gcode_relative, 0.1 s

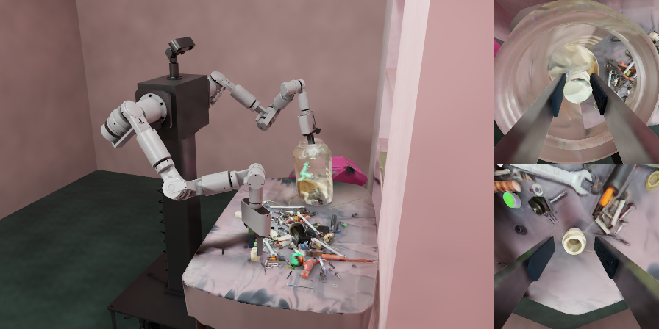R 480 -305 48, 0 0 -100, 76 -65 0, 54. L 556 328 260, 25 -7 -97, -2 -100 7, 33. Camera 950 -1676 919, -32 88 -34, 94 34 0

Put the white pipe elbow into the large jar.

T1 G91 G1 X-0.1 Y-0.2 Z-4.1 A0.0 B0.0 C0.0 S53.7
T2 G91 G1 X1.2 Y-0.6 Z-5.9 A0.0 B0.0 C0.0 S21.7
